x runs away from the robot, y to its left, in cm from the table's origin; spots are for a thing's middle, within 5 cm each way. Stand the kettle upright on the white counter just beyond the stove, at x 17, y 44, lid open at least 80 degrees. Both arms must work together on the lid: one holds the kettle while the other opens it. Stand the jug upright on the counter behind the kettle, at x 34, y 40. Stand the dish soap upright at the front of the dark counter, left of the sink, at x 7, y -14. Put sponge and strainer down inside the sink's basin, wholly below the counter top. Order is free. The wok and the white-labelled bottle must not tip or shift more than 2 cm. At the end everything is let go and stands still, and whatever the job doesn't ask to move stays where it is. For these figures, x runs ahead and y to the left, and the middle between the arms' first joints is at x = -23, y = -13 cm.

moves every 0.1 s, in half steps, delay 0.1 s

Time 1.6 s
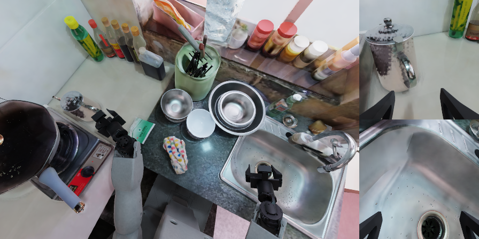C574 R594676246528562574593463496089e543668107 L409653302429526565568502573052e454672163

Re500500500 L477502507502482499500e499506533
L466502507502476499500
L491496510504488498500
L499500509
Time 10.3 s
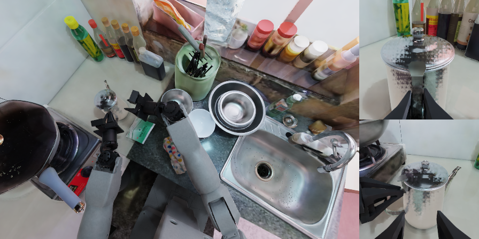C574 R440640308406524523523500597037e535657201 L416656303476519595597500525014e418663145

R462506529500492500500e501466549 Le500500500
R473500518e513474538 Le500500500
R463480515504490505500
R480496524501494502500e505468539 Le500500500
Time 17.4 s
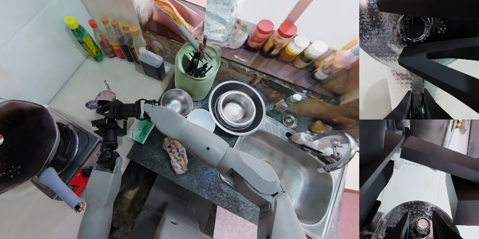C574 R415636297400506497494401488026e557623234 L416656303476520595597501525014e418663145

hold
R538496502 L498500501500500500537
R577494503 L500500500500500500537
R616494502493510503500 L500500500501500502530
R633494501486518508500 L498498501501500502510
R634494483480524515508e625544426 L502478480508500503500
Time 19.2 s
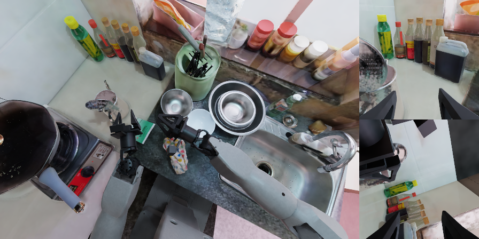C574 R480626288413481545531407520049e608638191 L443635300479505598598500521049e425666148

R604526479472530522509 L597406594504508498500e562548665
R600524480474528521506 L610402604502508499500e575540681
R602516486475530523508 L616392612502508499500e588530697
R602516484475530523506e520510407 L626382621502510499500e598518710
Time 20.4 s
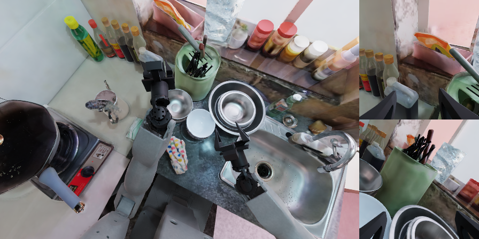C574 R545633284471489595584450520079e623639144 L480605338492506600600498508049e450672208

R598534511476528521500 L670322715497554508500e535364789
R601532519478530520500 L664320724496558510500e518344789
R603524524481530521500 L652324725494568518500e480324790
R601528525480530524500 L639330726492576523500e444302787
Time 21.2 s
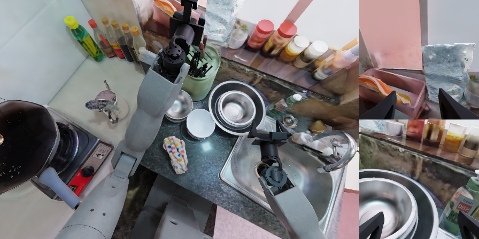C574 R588641292513516598598483490085e621642139 L511586369532510594594507467049e448652250

R595530526480530524500 L449450627476586562500e259244671
R602524527481530521500 L414482605472586568500e250238643
R582520526484524520500 L379514585468584574500e246240612
R570514523487520516500e471526536 L346542568466582579500e250242586
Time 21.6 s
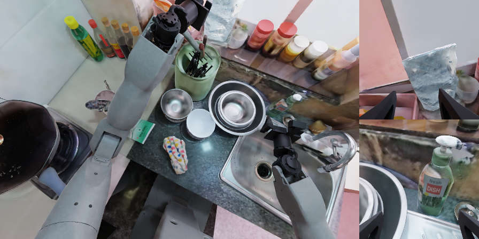C574 R608648296529534590596496471086e618645143 L518582378554520582580520443049e433636266

R536508513493512509500e476522521 L316564552461580583500e261248567
R503506507 L290584542459578589500e280258548
R487510501 L268600531458576591500e302272534
R496504500 L250608524458572593500e332290524
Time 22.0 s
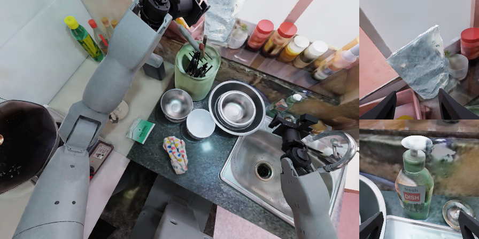C574 R616648299534539586593500464086e615648147 L518587380568538563555531423049e417619274

R497504499 L240612515458568591500e364314515
R496504500 L241612508460564590500e397342512
R497504499 L253612499461562588500e428370510
L272610493464558584500e457396511
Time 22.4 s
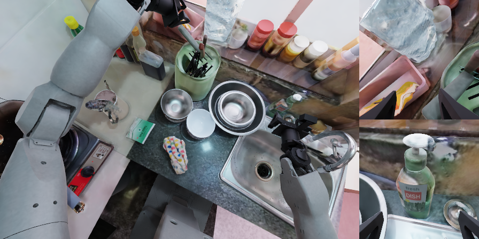C574 R616649299533539586593500464086e615648147 L501601381566565538519534408049e405601278

L296604489467554577500e481422512
L330592486472548568500e502444514
L374576489480540556494e515464515
L429556495488532540494
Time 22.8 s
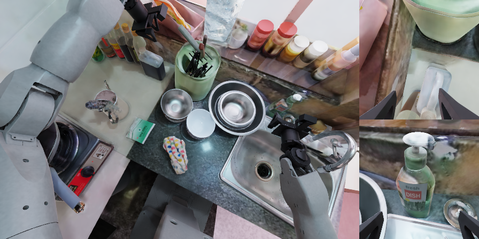C574 R616649299533539586593500464086e615648147 L468621378536593504476513404048e402589280

L470542491492528527493
L481544491490524524500
L490524496495514513500
L496506502e502490504
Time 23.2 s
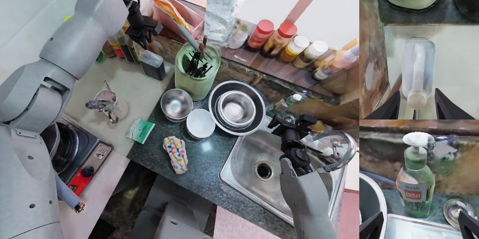C574 R616649299533539586593500464086e615648147 L460632376516598492457499410041e406588282

L501496502e496488500
L498488505
L499492503
L501496502
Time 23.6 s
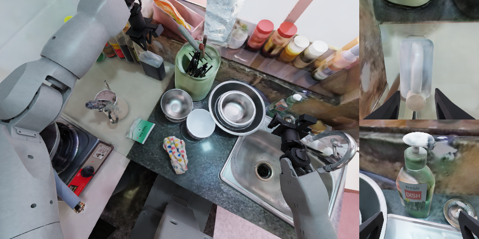C574 R616649299533539586593500464086e615648147 L460632376515599491456498410041e407587283

hold
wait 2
L498528501500504500500
L498554501500508500500
L498564496498506501500
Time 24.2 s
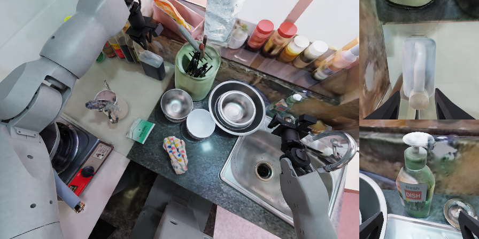C574 R616649299533539586593500464086e615648147 L460633377516599493455501411041e406587282

L501568491
L508556492
L508546494e500504500
L507526495e498496501
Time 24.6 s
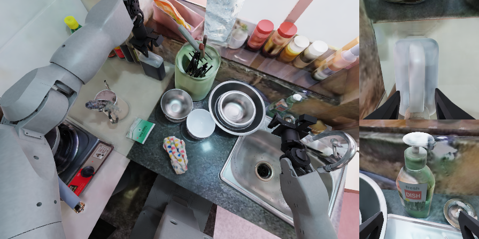C574 R616649299533539586593500464086e615648147 L460645376515599491453499412041e407591282

hold
L500500500
L500500500
hold
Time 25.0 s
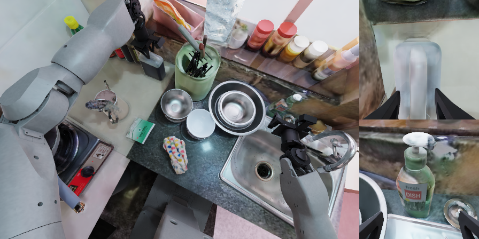C574 R616649299533539586593500464086e615648147 L461646376515598492453500412040e407591282

hold
L499502498500500500460
L499502498500500500460
L499502498500500500476
L500502500500500500483
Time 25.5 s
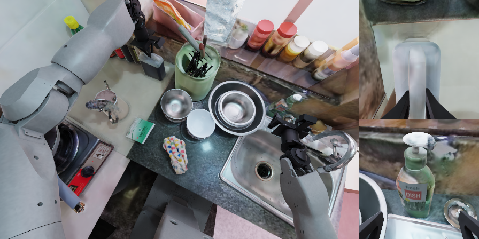C574 R616649299533539586593500464086e615648147 L461646376515599492453500412018e407591282

L500502500500500500483
L500502500500500500483
L499482498
L497464497
L492454490
L487444490
L492448501
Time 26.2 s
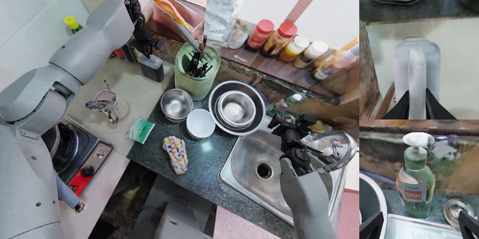C574 R616649299533539586593500464086e615648147 L459645373513599489452497412018e405590281

L500456511505498496490e492474501
L506466510e497478503
L510468509
L511468511504500494490
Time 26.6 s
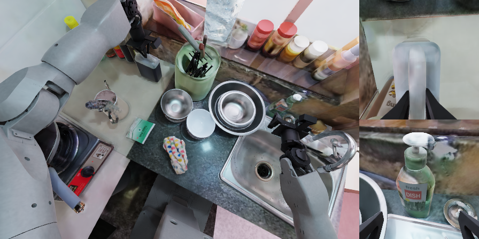C574 R616649299533539586593500464086e615648147 L457643372512599489453496412018e403588281

L512468508504500494490
L509476507
L504486505
L501496502
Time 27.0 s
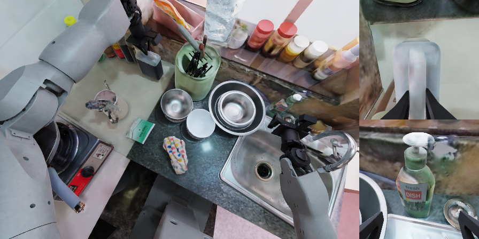C574 R616649299533539586593500464086e615648147 L458639373514599491453499412018e403587281

hold
hold
L478490472
L455480445
L425480419
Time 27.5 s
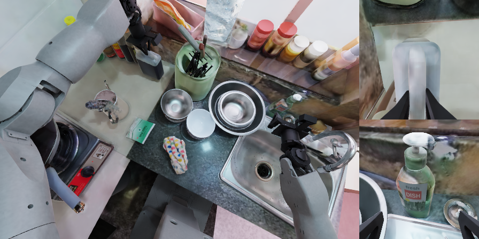C574 R616649299533539586593500464086e615648147 L459637370515599492452500412018e399586279

L402490411
L405520418e392488428
L418544422e409492432
L447554446
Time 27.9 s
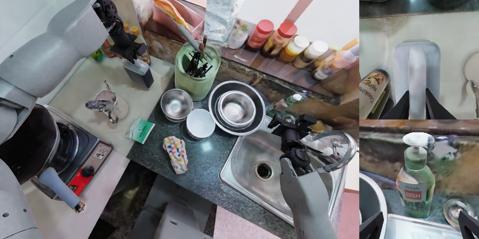C574 R616649299533539586593500464086e615648147 L444636356515599492453500412018e381584268

L468554470
L496540491
L505528496
L503516497
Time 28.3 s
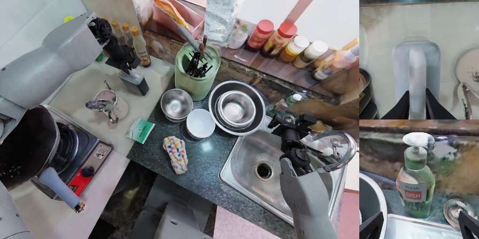C574 R616649299533539586593500464086e615648147 L438645350514599492454499411018e374584263

L501510497
L499508498
L501508497
L501506497
L499506498
L499506498
L501506497
L501506497
L499504498
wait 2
L500502500498500501523
L500502500500500500523
L501502497500500500520
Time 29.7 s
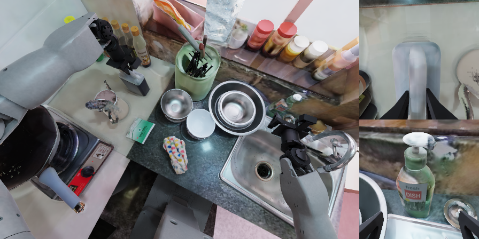C574 R616649299533539586593500464086e615648147 L439646350515599492453499412028e374585263

L497502497
L496502500
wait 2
L494472500
L491444504
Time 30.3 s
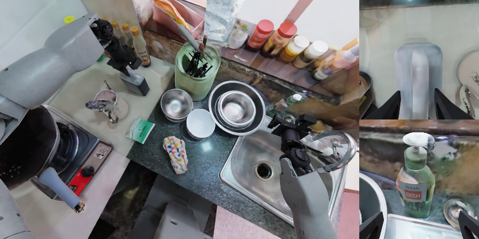C574 R616649299533539586593500464086e615648147 L439645350515598491453499412039e374584263

L489426509
L490420513
L495452509
L497486503
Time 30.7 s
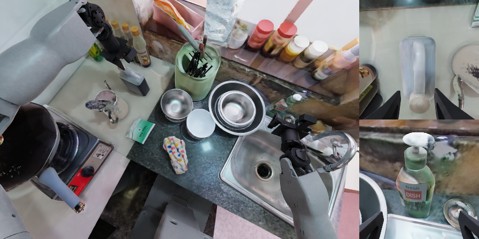C574 R616649299533539586593500464086e615648147 L437633351515599492453500412039e373582263

hold
L498506496
L499504498
hold
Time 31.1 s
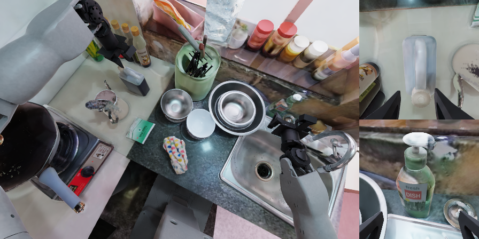C574 R616649299533539586593500464086e615648147 L437631352515599492453501412039e373581263

hold
R506510534
R511520567
R517524584
R522514580
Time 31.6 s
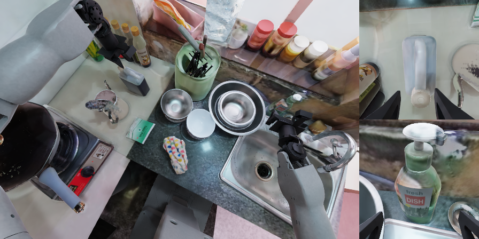C574 R617654306533541585593500464086e613648153 L437632352515599492453500412039e373581263

R525514565
R521514556e479506550
R511506532e484506528
R496502512
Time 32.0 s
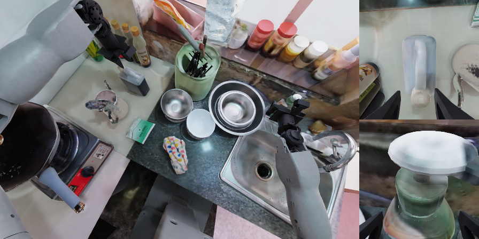C574 R621657318533540585593499464086e611649163 L437632351515599492453500412039e373581263

R495494504502498499460
R501498502499500498460
R503498501500500500460
R503496501500500500460
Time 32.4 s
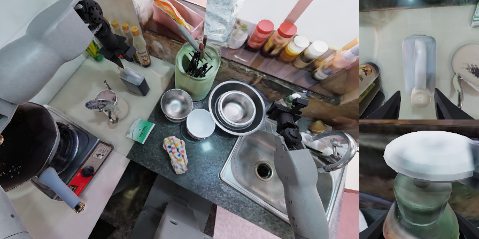C574 R620657319533539586593500464068e609650164 L437632351515599492453500412039e373581263

R500498500500500500460
R500498500500500500460
R500482494
R499466487
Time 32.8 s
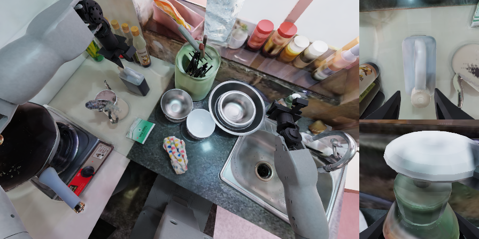C574 R620657318533540586593500464067e610650164 L437632351515599492453500412039e373581263

R494456485
R496452486
R501464493
R504478498
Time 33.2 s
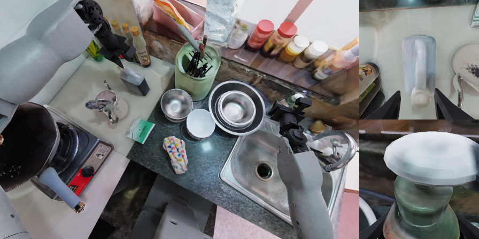C574 R619652316532542585594500465067e611649163 L437632351515599492453500412039e373581263

R503488501
R503490501
R503490501
R503492501
R500494500
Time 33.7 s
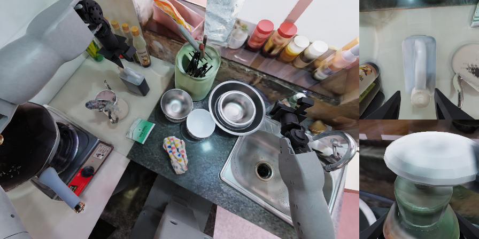C574 R619651316532541585594500465067e611649163 L437632351515599492453500412039e373581263

hold
hold
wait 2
R492498482499494498490
R487496462499490498490
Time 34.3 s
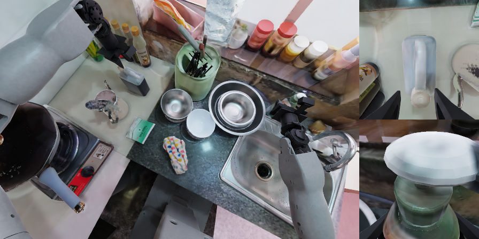C574 R619650315532540586594500465067e612648162 L437632351515599492453500412039e373581263

R484496446498486496490
R484500440497486497490
R479500433497484497490
R477498429498484494490e521484426
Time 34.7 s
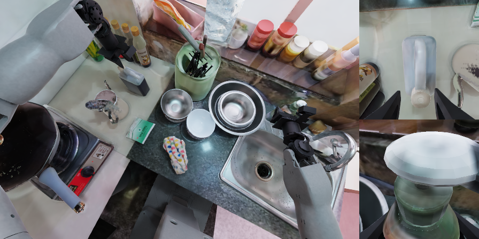C574 R615648306525540588597498474067e616646151 L437632351515599492453500412039e373581263

R472500423498482494490e521480420
R466504419497482497490
R451508412495478498490
R446504407497478497490
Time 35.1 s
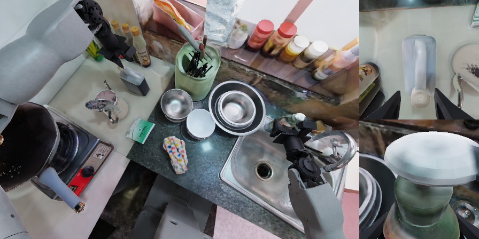C574 R609646291514539591599495486067e621641136 L437632351515599492453500412039e373581263

R426504410497476499490
R410510414496476500490e506474426
R396514422496478502490e492490438
R385518426497478503490
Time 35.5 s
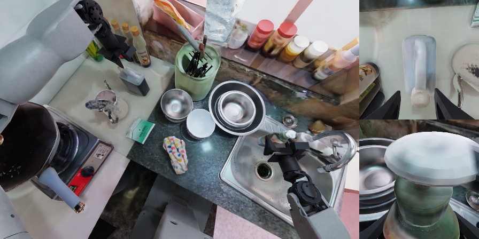C574 R595645275501540592600493502067e625633121 L437632351515599492453500412039e373581263

R381520428496478506490
R390514429497478503490
R395510431499480503490
R391512430499480503490e480504463
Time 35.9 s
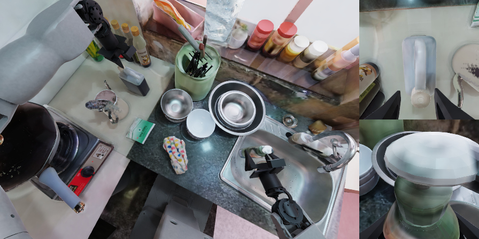C574 R572647261486540591598496517067e624632113 L437632351515599492453500412039e373581263

R388512429498480505490e475512465
R386512428496478506490
R384514429496478506490
R389510431498480505490
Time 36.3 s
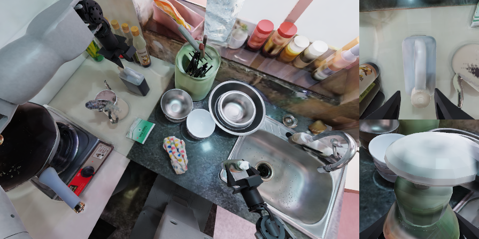C574 R550649247472540587595497532067e621633107 L437632351515599492453500412039e373581263

R407510443500484504490
R417512450500486504490e465524478
R441524468499492503490e464528480
R454536478
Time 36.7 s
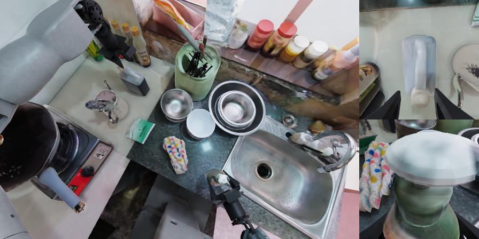C574 R533651237463539584591498542067e617635103 L437632351515599492453500412039e373581263

R472538485
R487530495
R496514500
R492506497
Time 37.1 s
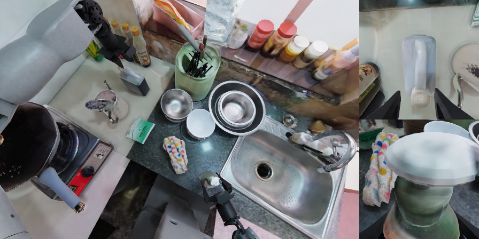C574 R528657235462540583591499542067e613638101 L437632351515599492453500412039e373581263

R492502497499498503523
R494502496499498503523
R494502496499500503520
R496510495
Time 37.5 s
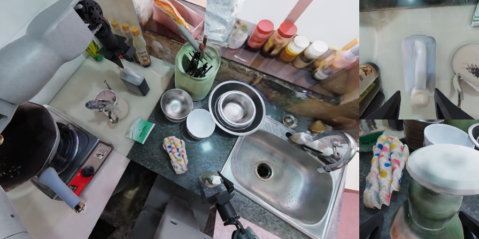C574 R528656235461538584591499542087e613638101 L437632351515599492453500412039e373581263

R496510495
R499506498
R499504498
hold
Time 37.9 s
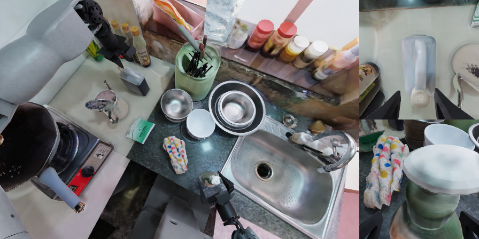C574 R528656235461539584591499542088e613638101 L437632351515599492453500412039e373581263

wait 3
R506494482
R511486463
R518484454
R524484458
R537480459498502496500
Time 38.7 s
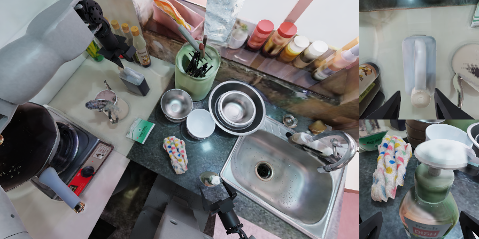C574 R530654229461539584591500542088e617630097 L437632351515599492453500412039e373581263

R547474457500506496500
R556472457500510496495
R560476458498510496495
R577476477500516496490e569362515
